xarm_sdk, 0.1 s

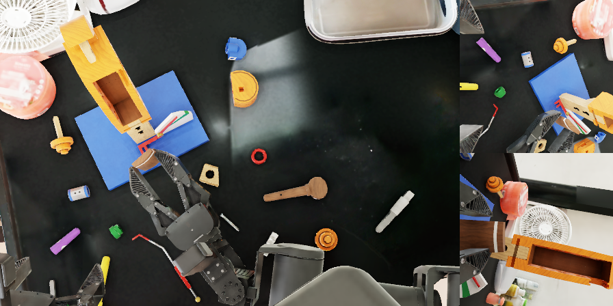R 375 55 90, 98 18 -5, 19 -96 20, 42. L 286 230 117, 42 -39 -82, -53 -84 13, 108. Camera 190 1 928, 16 -8 -98, -46 -89 0
right.set_servo_cartesian([375.1, 55.2, 89.8, 104.1, -78.1, 86.7])
right.set_gripper_position(332)
left.set_servo_cartesian([286.0, 230.3, 116.9, 170.8, -33.8, -27.1])
left.set_gripper_position(850)

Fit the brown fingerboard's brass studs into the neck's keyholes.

right.set_servo_cartesian([383.9, 51.5, 92.7, 100.5, -84.0, 84.3])
right.set_gripper_position(0)
left.set_servo_cartesian([285.9, 230.4, 116.9, 170.8, -33.8, -27.2])
